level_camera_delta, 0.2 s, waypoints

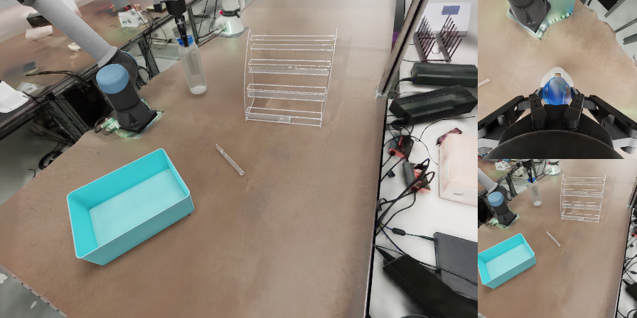R -268 397 1021, 0 100 1, -21 -1 98, 58. Camera 661, -8 76 65, 99 11 0

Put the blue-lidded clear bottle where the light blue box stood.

R500511500500500500460
